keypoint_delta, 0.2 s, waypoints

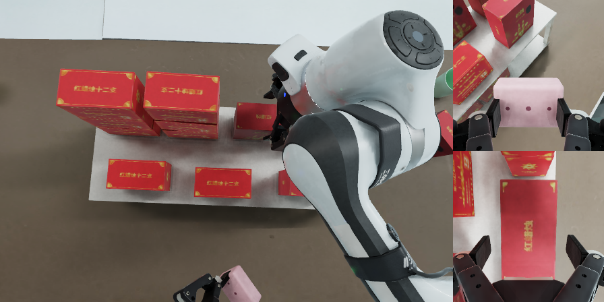R 103 592 151, -27 96 1, 4 1 100, 88. L 31 499 -163, 49 79 37, 60 0 -80, 54. Camera 876, 3 99 14, 100 -3 0

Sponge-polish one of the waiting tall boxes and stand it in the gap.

R520457506500498495501502495 L499501500477500532525500467
